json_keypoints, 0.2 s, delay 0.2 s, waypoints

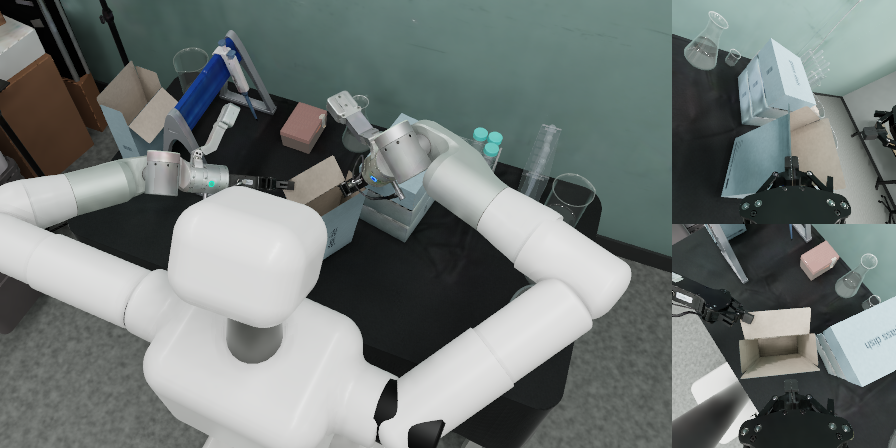R 409 34 309, 26 43 -87, 86 -52 0, 0. L 406 173 238, 57 -71 -42, -30 -65 70, 1. Camera -250 -233 1255, 50 23 -83, 42 -91 0
{"right": {"points": [378.2, -17.3, 412.7, 400.3, 39.0, 308.6, 417.4, 28.6, 308.6]}, "left": {"points": [338.0, 257.8, 288.1, 402.8, 165.8, 245.1, 409.0, 179.4, 230.5]}}

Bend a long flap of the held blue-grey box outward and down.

{"right": {"points": [378.3, -16.8, 412.5, 400.3, 39.5, 308.4, 417.4, 29.1, 308.3]}, "left": {"points": [330.3, 237.1, 290.7, 396.2, 145.2, 249.4, 402.1, 158.0, 235.2]}}
